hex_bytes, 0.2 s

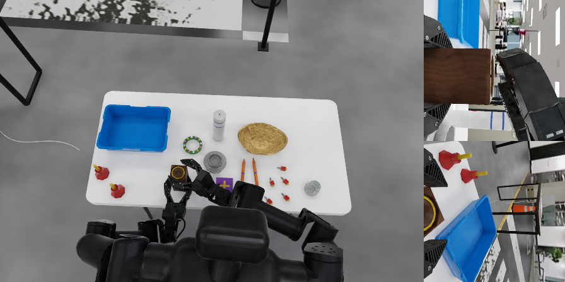R -131 1115 416, -78 34 53, 56 -1 83, 77. L -123 1206 416, 7 -1 100, 100 -1 -7, 65. Camera 1298, 1 90 44, 100 -1 0

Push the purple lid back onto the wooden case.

8378006D3800800800464800800800800800800863
